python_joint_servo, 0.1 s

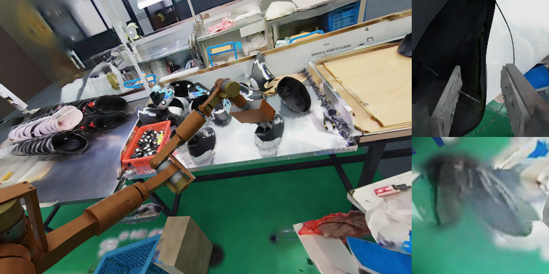R joints 115 -88 -69 -79 12 52 -8, 512 -427 -285, 32 2 -95, 2 -100 -1, 84. L joints -4 72 -65 -61 -45 84 -26, 927 278 116, 30 -34 -89, -16 -94 31, 22. Base. Head 36 46. Camera 329 21 675, 55 56 -62, 48 -82 -32
right.servo_j([2.015, -1.535, -1.212, -1.377, 0.216, 0.914, -0.147])
right.gripper.move(0.084)
left.servo_j([-0.062, 1.251, -1.128, -1.069, -0.779, 1.470, -0.450])
left.gripper.move(0.022)
base.move(0.000, 0.000, 0.000)
head.move(0.621, 0.799)

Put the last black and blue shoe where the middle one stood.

left.servo_j([-0.051, 1.259, -1.125, -1.063, -0.770, 1.448, -0.445])
left.gripper.move(0.021)
base.move(0.000, 0.000, -0.001)
head.move(0.618, 0.799)
